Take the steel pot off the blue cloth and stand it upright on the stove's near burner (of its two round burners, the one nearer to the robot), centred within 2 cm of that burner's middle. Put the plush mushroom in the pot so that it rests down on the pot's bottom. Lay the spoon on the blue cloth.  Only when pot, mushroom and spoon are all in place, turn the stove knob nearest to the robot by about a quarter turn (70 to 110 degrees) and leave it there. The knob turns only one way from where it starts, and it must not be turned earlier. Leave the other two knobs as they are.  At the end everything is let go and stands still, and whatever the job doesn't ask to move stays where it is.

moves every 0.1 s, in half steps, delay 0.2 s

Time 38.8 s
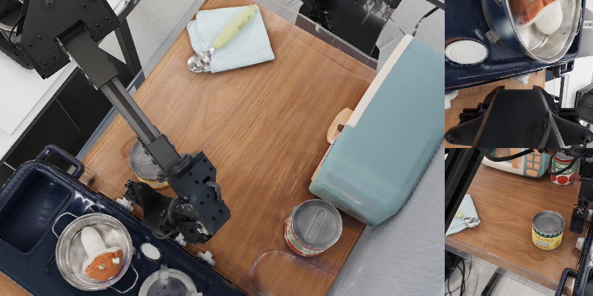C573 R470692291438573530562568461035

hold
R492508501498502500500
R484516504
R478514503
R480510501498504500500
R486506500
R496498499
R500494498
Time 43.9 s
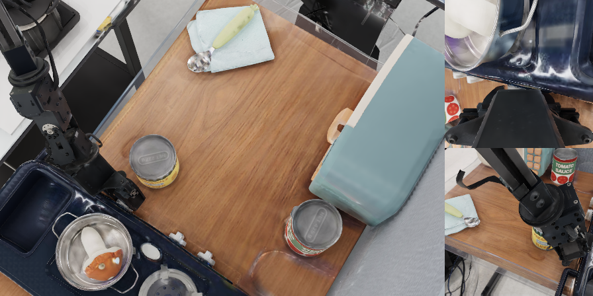C573 R468695291546578457567438458035

R491478509498500500500
R485458520
R489438520497498505500
R491442509497500507500
R495434509495498509500
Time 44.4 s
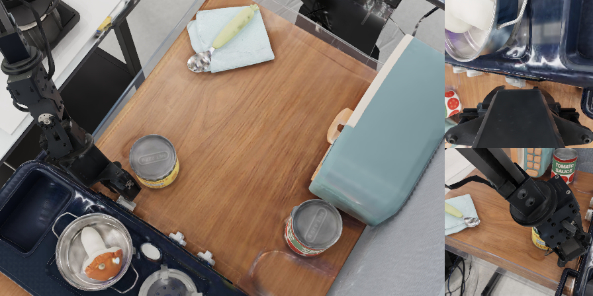C573 R466690295545580461567440456035

R497448507497498507500
R520440511499496510500
R524456511501498510500
R540438512502494514500
R539432517504496514500
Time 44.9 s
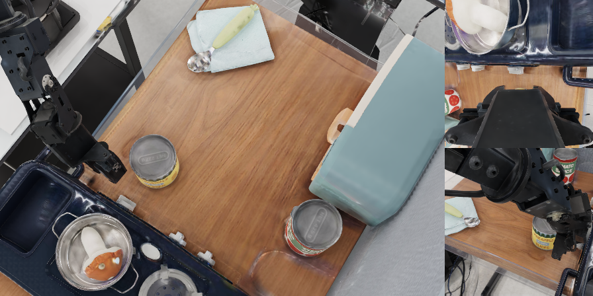C573 R463680298535586463572450452035

R542424512497492507500
R529450508496494501500
R518474499493494497500
R510490499
R508490497
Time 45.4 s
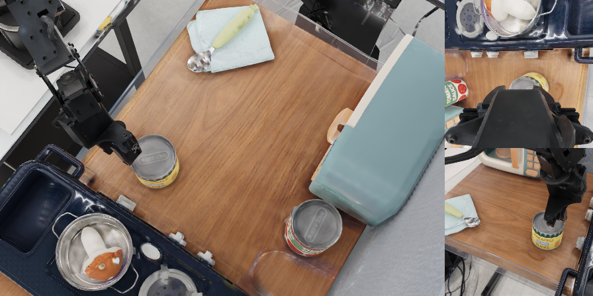C573 R468670301529590467576458451035

R508492497
R508492497
R506492497
R504494499
R504496499
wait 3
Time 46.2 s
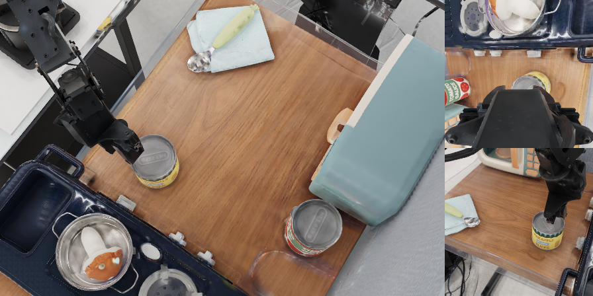C573 R469669301530589466576457452035

hold
hold
hold
hold
hold
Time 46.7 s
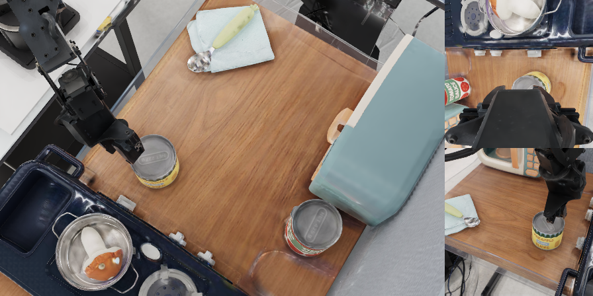C573 R469669301530589466576457452035

hold
hold
hold
hold
hold
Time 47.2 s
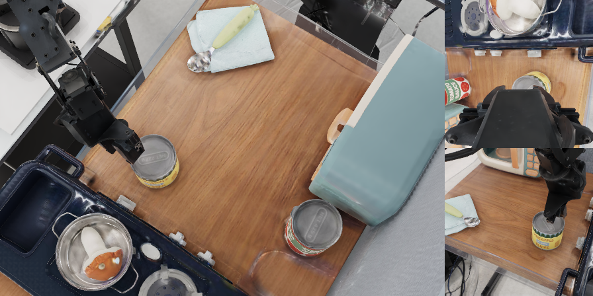C573 R469669301530589466576457452035

hold
hold
hold
hold
hold
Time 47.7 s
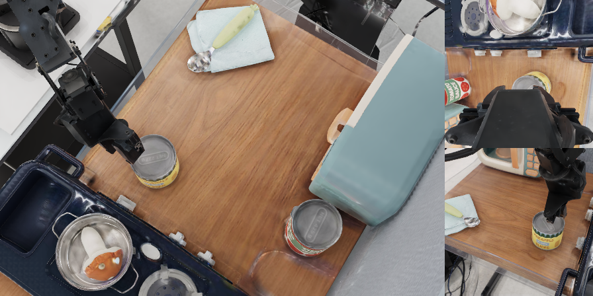C573 R469669301530589466576457452035

done
